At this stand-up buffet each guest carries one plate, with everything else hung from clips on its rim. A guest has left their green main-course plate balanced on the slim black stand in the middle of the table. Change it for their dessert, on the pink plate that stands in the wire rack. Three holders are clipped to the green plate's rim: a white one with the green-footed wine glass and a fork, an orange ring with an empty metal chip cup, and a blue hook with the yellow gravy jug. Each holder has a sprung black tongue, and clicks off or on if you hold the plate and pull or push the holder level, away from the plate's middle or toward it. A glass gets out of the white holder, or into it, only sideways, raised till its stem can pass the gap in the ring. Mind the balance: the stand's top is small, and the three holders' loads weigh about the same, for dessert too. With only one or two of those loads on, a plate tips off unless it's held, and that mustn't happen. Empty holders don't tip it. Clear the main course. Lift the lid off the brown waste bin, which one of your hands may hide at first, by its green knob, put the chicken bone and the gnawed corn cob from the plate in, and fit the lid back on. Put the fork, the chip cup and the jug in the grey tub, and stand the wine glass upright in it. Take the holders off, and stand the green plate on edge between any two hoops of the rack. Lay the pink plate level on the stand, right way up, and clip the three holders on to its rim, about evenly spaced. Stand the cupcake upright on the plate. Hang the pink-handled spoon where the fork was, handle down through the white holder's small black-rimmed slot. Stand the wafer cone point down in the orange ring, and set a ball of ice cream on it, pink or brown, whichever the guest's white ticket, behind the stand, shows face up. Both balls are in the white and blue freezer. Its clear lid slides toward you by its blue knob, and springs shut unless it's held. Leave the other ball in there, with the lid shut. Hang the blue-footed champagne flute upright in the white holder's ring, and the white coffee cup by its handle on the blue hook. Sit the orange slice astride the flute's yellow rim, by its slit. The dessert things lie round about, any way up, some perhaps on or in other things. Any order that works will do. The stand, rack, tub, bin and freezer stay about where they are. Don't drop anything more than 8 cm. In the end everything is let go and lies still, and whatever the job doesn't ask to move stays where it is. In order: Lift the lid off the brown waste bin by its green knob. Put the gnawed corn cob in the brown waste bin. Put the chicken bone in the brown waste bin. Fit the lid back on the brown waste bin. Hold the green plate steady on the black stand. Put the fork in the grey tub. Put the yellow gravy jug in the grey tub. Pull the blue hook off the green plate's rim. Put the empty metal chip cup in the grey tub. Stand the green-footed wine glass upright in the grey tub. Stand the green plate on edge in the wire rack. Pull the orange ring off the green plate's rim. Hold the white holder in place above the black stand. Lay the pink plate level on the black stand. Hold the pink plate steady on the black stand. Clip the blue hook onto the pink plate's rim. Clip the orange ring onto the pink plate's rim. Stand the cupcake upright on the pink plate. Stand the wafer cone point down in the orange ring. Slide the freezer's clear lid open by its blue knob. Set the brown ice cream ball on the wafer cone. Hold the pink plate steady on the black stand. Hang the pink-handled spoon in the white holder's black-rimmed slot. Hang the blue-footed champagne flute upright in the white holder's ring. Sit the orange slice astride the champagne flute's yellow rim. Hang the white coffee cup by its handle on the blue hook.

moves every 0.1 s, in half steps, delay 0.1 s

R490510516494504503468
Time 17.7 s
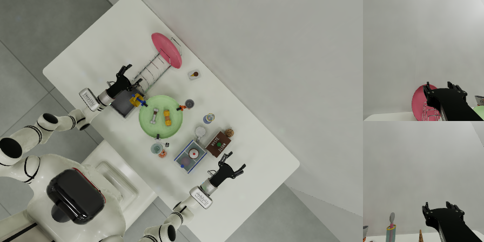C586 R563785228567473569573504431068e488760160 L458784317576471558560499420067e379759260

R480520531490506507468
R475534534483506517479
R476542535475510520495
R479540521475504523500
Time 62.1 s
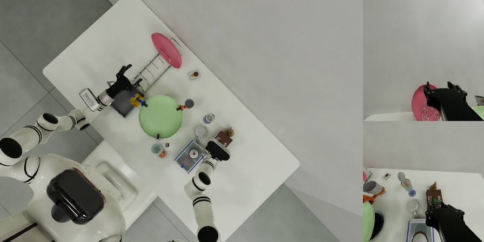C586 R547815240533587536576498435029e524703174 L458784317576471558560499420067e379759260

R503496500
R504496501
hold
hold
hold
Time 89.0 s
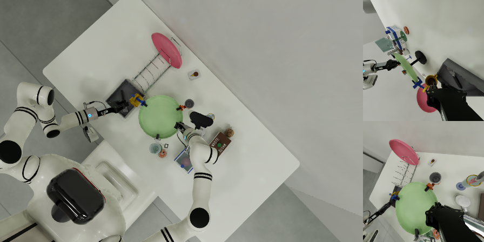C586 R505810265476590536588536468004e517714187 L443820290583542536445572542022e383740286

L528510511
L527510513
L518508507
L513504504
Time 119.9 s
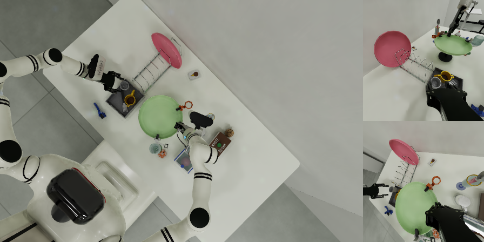C586 R505810265476590536588536468004e517714187 L436816310560578486480498402051e360712297

L494496503
hold
hold
L510492482501504501515
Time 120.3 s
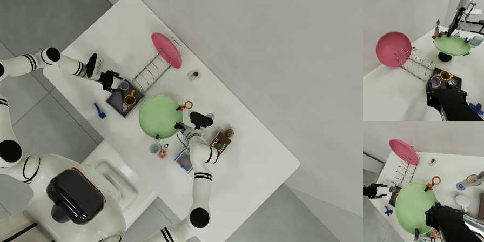C586 R505810265476590536588536468004e517714187 L435815310560578486480498402051e359711297

L524484462501510504515
L534476449504516507510
L534474449507518507500
L534472446507520507500
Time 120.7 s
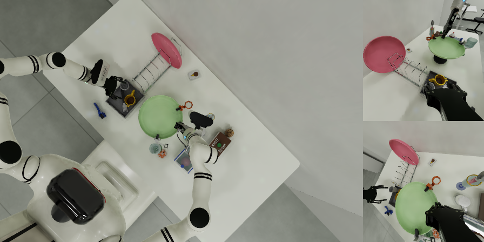C586 R505810265476590536588536468004e517714187 L440812301556581482473497404066e362705298

L524482467506514506500
L527482467506514503500
L528480455506516506500
L537474441506520506500
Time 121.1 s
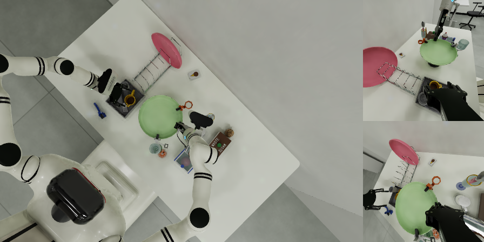C586 R505810265476590536588536468004e517714187 L445808292551584479463499407066e369698300

L527480465507514504500
L527482465506514506500
L532482453504516507500
L542478438506520506500
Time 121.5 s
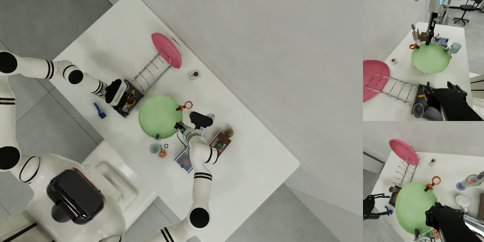C586 R505810265476590536588536468004e517714187 L452803281544587476453500412066e381690299

L527486456504514504500
L525488458504514504500
L531490449504516507500
L541484433506522506500
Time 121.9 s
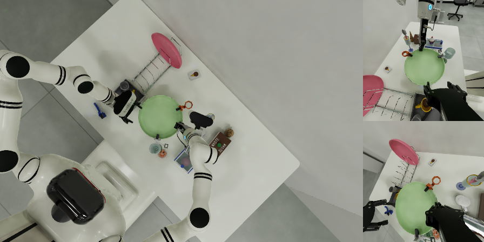C586 R505810265476590536588536468004e517714187 L457801273538589475446500416066e392685297

L527492456504516504500
L524494456504514504500
L530496448506516508500
L540492435506520508500
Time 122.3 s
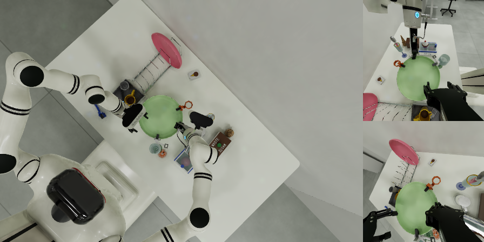C586 R505810265476590536588536468004e517714187 L464798261531591474436500424066e405681290

L525496458503514506500
L523498458503514506500
L527496453503514506500
L530494448504514504500
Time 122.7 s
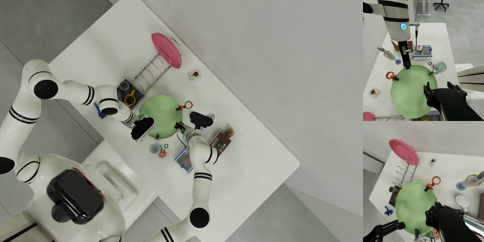C586 R505810265476590536588536468004e517714187 L469797253525593473429498429066e415679284

L521498459503512506500
L517500469501510504500
L514500475501508501500
L511498477501506501500
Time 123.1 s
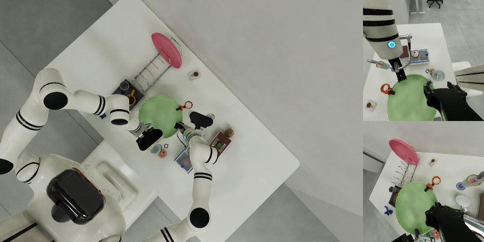C586 R505810265476590536588536468004e517714187 L473797246520594473424498435066e421680278

L510498482501504501500
L508500486501504501500
L508500486500504503500
L510500484500504503500
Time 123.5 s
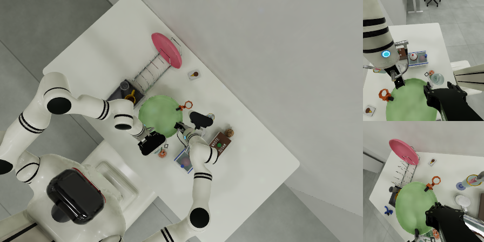C586 R505810265476590536588536468004e517714187 L475796243518595473422497437066e424680275

L510500484501504501500
L504500490
L501500496
hold
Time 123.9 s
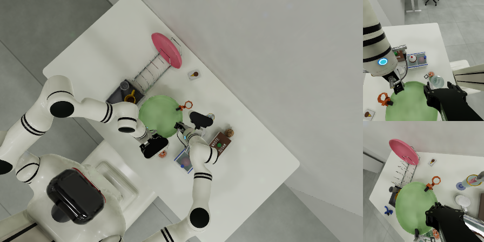C586 R505810265476590536588536468004e517714187 L476796241517595473421497439066e425680274

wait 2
L496500499499502496500
L490500499494502492500
L486500503493500490500
L494500506497498494500
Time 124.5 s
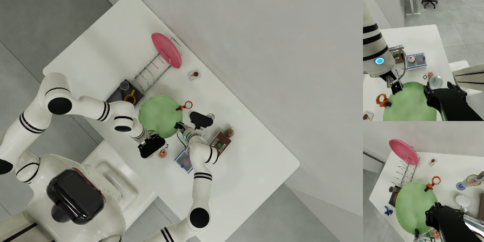C586 R505810265476590536588536468004e517714187 L474797240521593470420498440066e424680276

L500498503
L503498503
hold
hold
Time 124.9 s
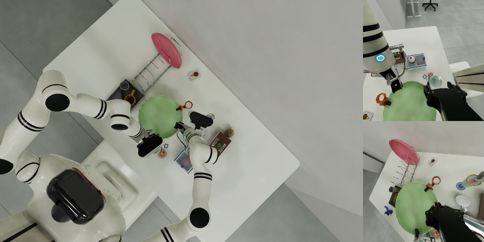C586 R505810265476590536588536468004e517714187 L474796240521593470421499439066e422681277

L503510500
L507522496
L507536490499500501500
L510542487
L507536487
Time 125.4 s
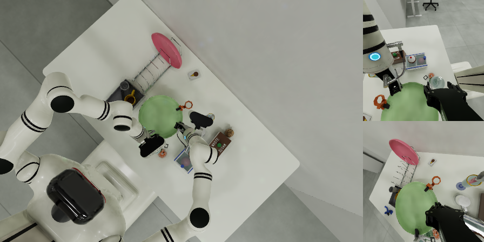C586 R505810265476590536588536468004e517714187 L476802239521593470421499439066e424685277

L503526489
L500516494
L500510497
L501506499499500501470
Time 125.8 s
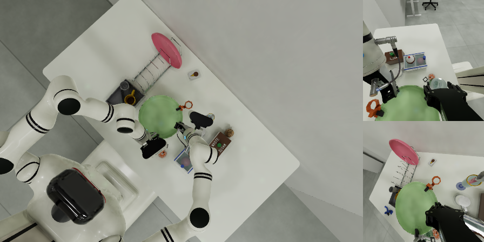C586 R505810265476590536588536468004e517714187 L477805238521593470421498439066e426688276

L500504500499500501470
L500502497500500500480
L500502497500500500488
L500502497500500500488
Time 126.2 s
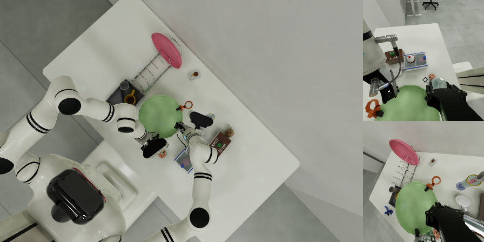C586 R505810265476590536588536468004e517714187 L477806238521593470421498439049e426689276

L499500499500500500488
L499492499
L499482499
L500476500
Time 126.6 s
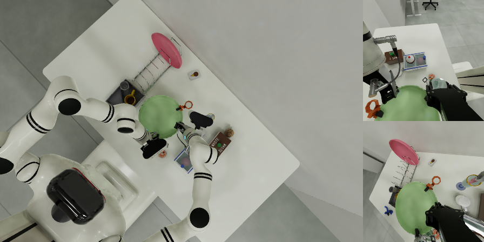C586 R505810265476590536588536468004e517714187 L477805238521593470421498439049e426688276

L504474501
L503484497
L501492493
L499496487
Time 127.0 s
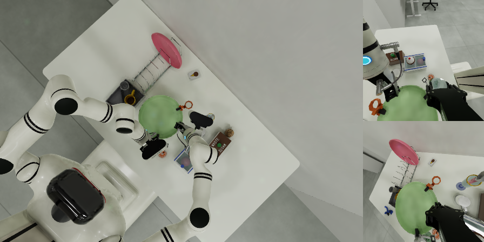C586 R505810265476590536588536468004e517714187 L476802237520593470421498439049e426685275

L499498484
L497498480
L496500476
L494498475
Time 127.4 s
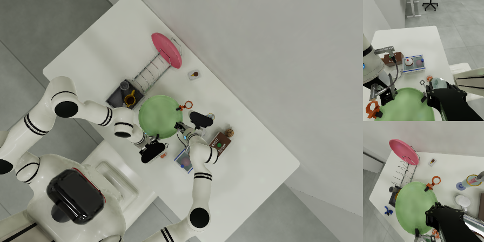C586 R505810265476590536588536468004e517714187 L476801233521593470421498439049e427684273

L494496475
L497494477
L497496483
L499498490
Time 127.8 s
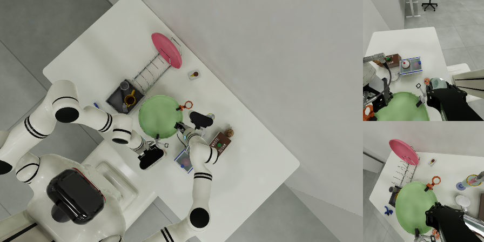C586 R505810265476590536588536468004e517714187 L475801229521593470421498439049e428682270

L497492489
L497484480
L499486487
L504492499
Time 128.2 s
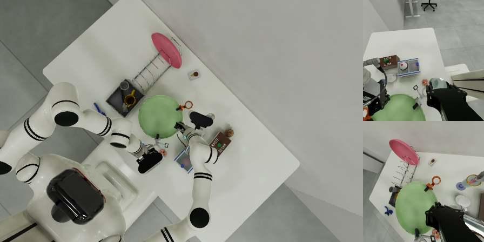C586 R505810265476590536588536468004e517714187 L474799225520593470420498440049e429679268

L506496503
L504498501
L504498501
L504498501
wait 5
L484496518504494501490
L470492535507490504490
L458490548511488506490
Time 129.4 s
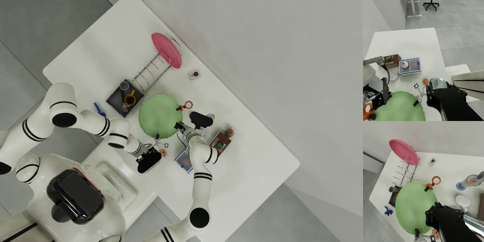C586 R505810265476590536588536468004e517714187 L472798228521594472423498437049e428677267

L456488552514486506490
L452488554514486506490
L470492535508490503490
L468492535510490504490
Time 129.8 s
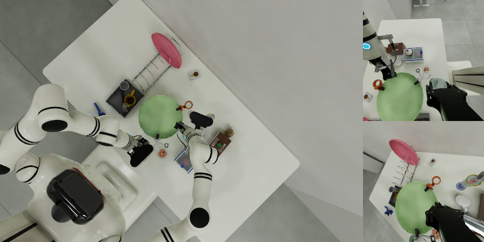C586 R505810265476590536588536468004e517714187 L463796239519597483430501429049e425667263

L459490544511486506490
L449490554514486508490
L470492535510492504490
L469492534510492504490
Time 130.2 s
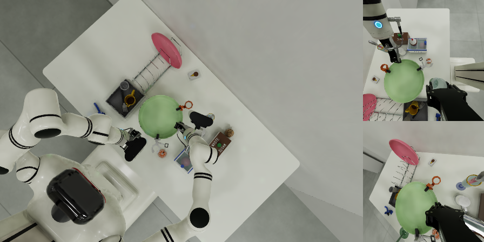C586 R505810265476590536588536468004e517714187 L456794247517598492436504423049e424663260

L459490547511486506490
L448490555513484507490
L469492534507490504490
L470496535506490503490
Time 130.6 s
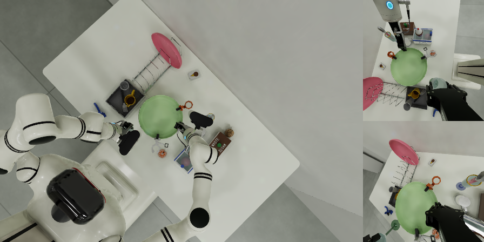C586 R505810265476590536588536468004e517714187 L448793256513599501443508418049e422659256

L462496550507486501490
L451496555506484503490
L459500555501484499490
L460506559499482496490
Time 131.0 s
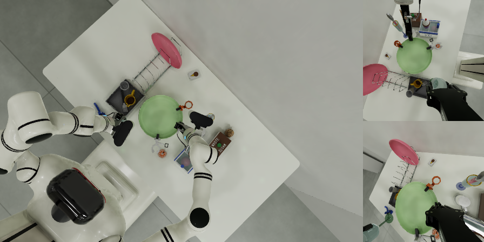C586 R505810265476590536588536468004e517714187 L441792266513599506452511413049e419657259

L462506552497484497490
L466510551492484492490
L469516557487482487490
L469516551487482490490
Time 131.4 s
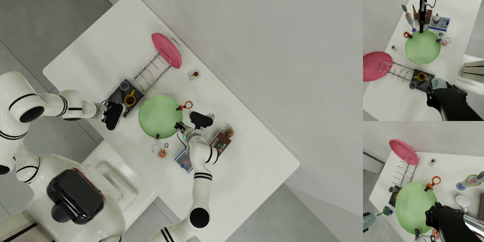C586 R505810265476590536588536468004e517714187 L435793277517598504463510408049e411659271

L477516545489484489490
L480514540489488489490
L477514537489488492490
L483510531492490494490
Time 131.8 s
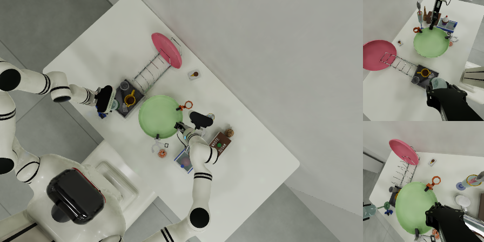C586 R505810265476590536588536468004e517714187 L430796287526596497473504404049e392665288

L484510524494492494490
L490506510497496497490
L489506508496496499490
L494504511496496496490
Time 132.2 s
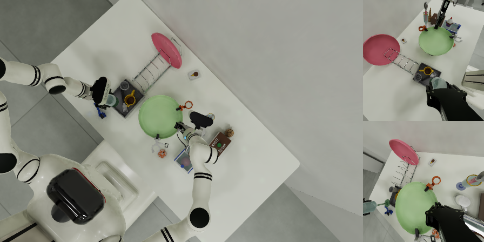C586 R505810265476590536588536468004e517714187 L429797290529595495476502403049e381670293

L490506513496494496490
L490506510496496499490
L492506511496496499490
L492506511497496497490
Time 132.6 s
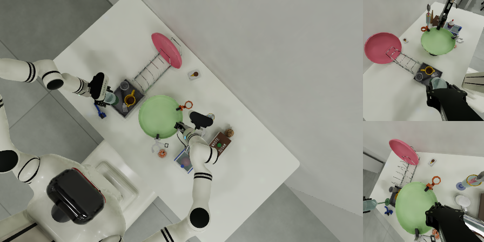C586 R505810265476590536588536468004e517714187 L428798293532595494479501402049e376673295

L493504504
L497502500
hold
hold
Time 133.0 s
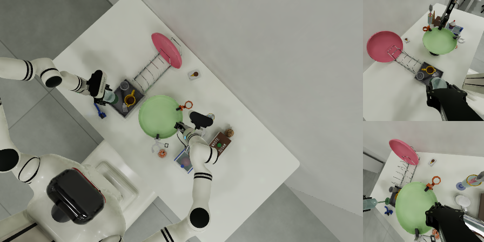C586 R505810265476590536588536468004e517714187 L427799294533594494481500402049e373674295

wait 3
L499512499497500503490
L497522497496500507490
L497536497
L499546496
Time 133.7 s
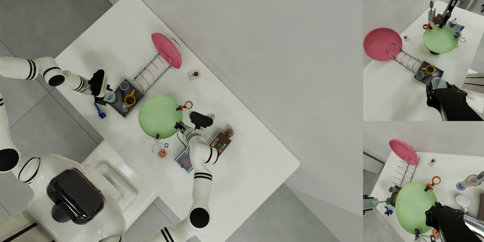C586 R505810265476590536588536468004e517714187 L427801294530595492481498402049e375677296

L497552497
L497550497
L497540497
L497528497
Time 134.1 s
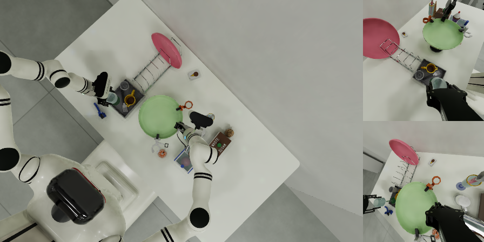C586 R505810265476590536588536468004e517714187 L427812294530595492482498402049e378684299

L499518499
L500512500
L500506497500500500514
L500502497500500500513
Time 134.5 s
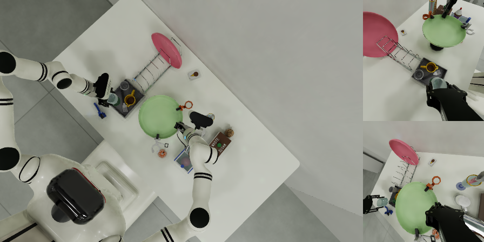C586 R505810265476590536588536468004e517714187 L427814294530595492482497402050e379687299

L499502499500502500509
hold
hold
hold
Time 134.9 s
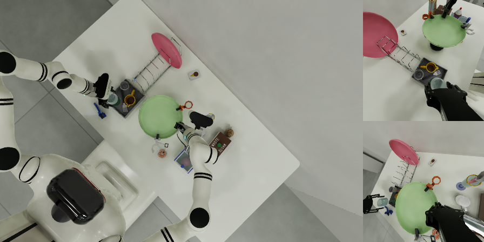C586 R505810265476590536588536468004e517714187 L427814294530595492481498402060e379687299

hold
L497490500
L494482500
L490464504
L487450507
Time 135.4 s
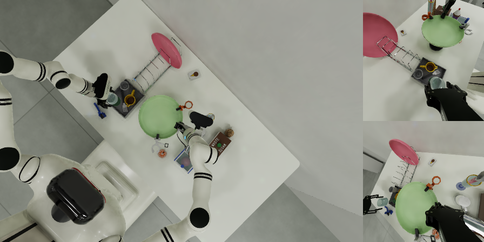C586 R505810265476590536588536468004e517714187 L426812294530595491481497402060e377685299

L489458508
L493470507
L496484504
L500492503
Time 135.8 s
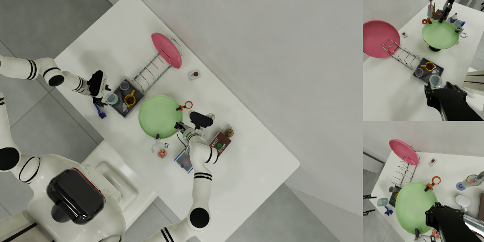C586 R505810265476590536588536468004e517714187 L424805295530595492481497402060e373680297

hold
hold
hold
R500500500500500500514 L507494499497492500461
R500500500500500500512 L513490496493484501461
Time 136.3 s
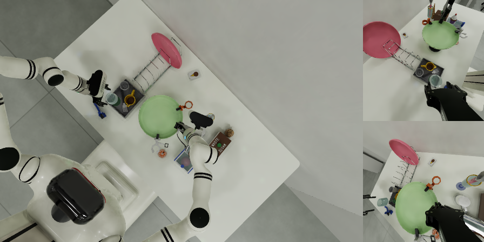C586 R505810265476590536588536468005e517713187 L424804295530595492482497402054e373679297

R504484493500500500509 L525484494492474503473
R508468486 L534482491487468504492
R513462493500510494500 L541480487486468503500
R513462504501520487500 L538482490486466503500
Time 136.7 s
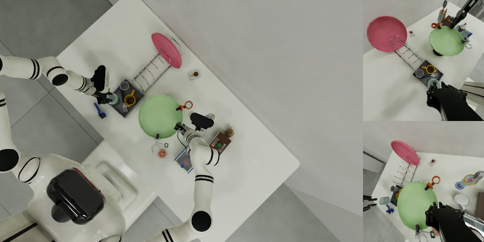C586 R505806264477591535587536466014e519710186 L429801293530595490503489401022e377677296

R506468520504524479510 L538486490487466504500
R504476530506526477510 L538490490487466504500
R499478535507524476507e472448545 L541496487487468504500
R496478535506526475500 L540502489484466504500
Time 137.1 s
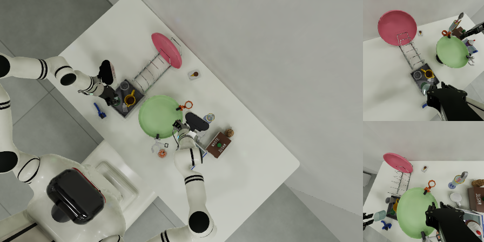C586 R506802266496592539581526447023e517698189 L437798291530595488529479407022e384675295

R490480535503522475500 L540506486484466504500
R487482535503522475500 L541510487486466506500
R489486528501526476500 L542510486487468504500
R486488525501526476500 L541510487486468503500
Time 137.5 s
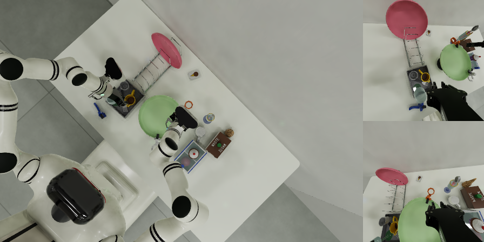C586 R506798273521589539570515430024e507692202 L445799289530594486553471420022e391677294

R490492527501526476500 L541510487484466504500
R489498523500524477500e428532552 L538510487487468504500
R487502513499516487500e451528533 L525508489492482503500
R487508510499512490500 L518506493494486503500
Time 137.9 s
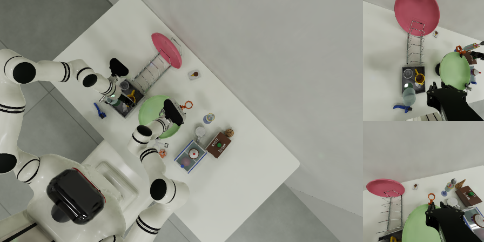C586 R505796278541584534556506418024e493695212 L453801287531594484570466438022e398679293

R496508510500514489500 L520504494494482503500
R490510510500512489500 L520504494493484501500
R492510506500512492500 L517504497496488501500
R493508504500508494500 L513504496496490501500
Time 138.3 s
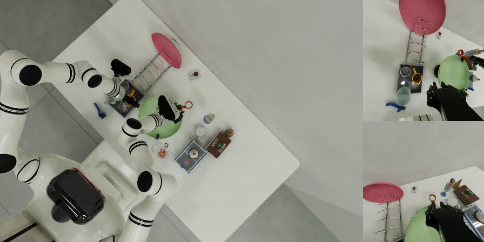C586 R505797280551581530548503412024e484700217 L456802286531593483578465448022e401680293

R493508504500508494500 L513504493496492501500
R494506506499510493500 L513504496496490501500
R492508506499510493500 L514504494496488501500
R490508501499506496500 L508504497496492501500
